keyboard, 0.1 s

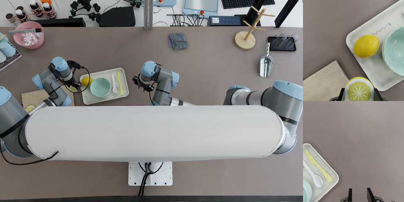R -37 1419 607, -12 99 7, 86 14 -49, 32. L -467 1468 630, 0 100 0, 94 0 -35, 58. Camera 1591, 1 94 35, 100 -1 0

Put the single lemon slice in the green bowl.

R> x1 L> d25 f5 w5 e1 x40
